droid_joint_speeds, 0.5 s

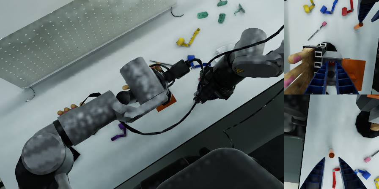R joints -40 -92 65 -119 89 -48 24, 238 -279 110, -5 30 -95, 99 17 0, 31. L joints -92 19 -81 -86 -101 -64 -92, 332 -150 175, 8 -29 -95, -100 -8 -6, 15. Camera 189 9 1055, 17 -10 -98, -53 -85 0

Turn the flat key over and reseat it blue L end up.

[0.00, 0.00, 0.00, 0.00, 0.00, 0.00, 0.00, 0.69, -0.15, 0.08, 0.14, -0.09, 0.15, -0.15, -0.02, 0.94]
